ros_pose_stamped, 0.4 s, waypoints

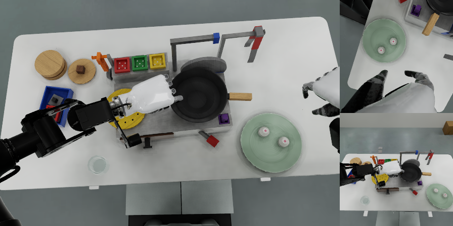R 354 -329 210, 3 16 -99, 93 36 9, 32, tips -1 122 194, 0 174 211, -15 120 160, -37 126 155, -58 132 150. L 406 2 121, 11 -44 -89, 26 -85 45, 23, tips 6 107 200, 7 165 213, 18 115 159, 40 119 155, 62 123 151. Camera 146 -8 861, 30 2 -95, -5 -100 -4
right_pose: {position: {x: 0.3541, y: -0.3289, z: 0.2103}, orientation: {x: -0.561, y: -0.824, z: -0.074, w: 0.032}}
right_gripper: {position: 0.0323}
right_thumb: {thumb_x: -0.0005, thumb_y: 0.1223, thumb_z: 0.1938}
right_index: {index_x: 0.0005, index_y: 0.1737, index_z: 0.2112}
right_middle: {middle_x: -0.0155, middle_y: 0.1205, middle_z: 0.1595}
right_ring: {ring_x: -0.0370, ring_y: 0.1263, ring_z: 0.1546}
right_little: {little_x: -0.0584, little_y: 0.1322, little_z: 0.1504}
left_pose: {position: {x: 0.4057, y: 0.0021, z: 0.1210}, orientation: {x: 0.962, y: 0.142, z: 0.023, w: 0.232}}
left_gripper: {position: 0.0230}
left_thumb: {thumb_x: 0.0058, thumb_y: 0.1067, thumb_z: 0.1998}
left_index: {index_x: 0.0071, index_y: 0.1646, index_z: 0.2128}
left_middle: {middle_x: 0.0182, middle_y: 0.1147, middle_z: 0.1591}
left_ring: {ring_x: 0.0404, ring_y: 0.1193, ring_z: 0.1550}
left_little: {little_x: 0.0623, little_y: 0.1231, little_z: 0.1511}

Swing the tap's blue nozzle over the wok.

right_pose: {position: {x: 0.4237, y: -0.2631, z: 0.2089}, orientation: {x: -0.537, y: -0.841, z: -0.066, w: 0.014}}
right_gripper: {position: 0.0171}
right_thumb: {thumb_x: -0.0006, thumb_y: 0.1257, thumb_z: 0.1927}
right_index: {index_x: -0.0003, index_y: 0.1689, index_z: 0.2112}
right_little: {little_x: -0.0584, little_y: 0.1322, little_z: 0.1503}
left_pose: {position: {x: 0.4173, y: 0.0207, z: 0.1783}, orientation: {x: 0.934, y: 0.248, z: -0.036, w: 0.256}}
left_gripper: {position: 0.0290}
left_thumb: {thumb_x: 0.0058, thumb_y: 0.1074, thumb_z: 0.1998}
